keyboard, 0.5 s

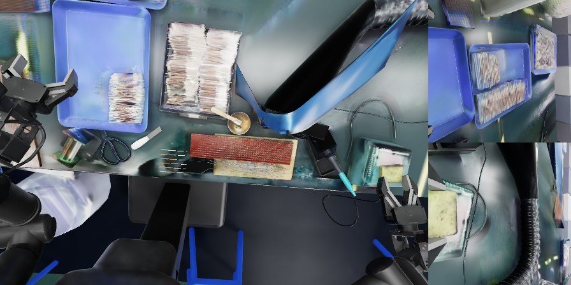R 516 673 -285, -6 54 84, 100 0 7, 56. L -361 604 36, 22 59 77, 96 -2 -27, 107. Camera 797, 1 97 -25, 100 -1 0

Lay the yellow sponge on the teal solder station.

R> d4 f2 w5 x1
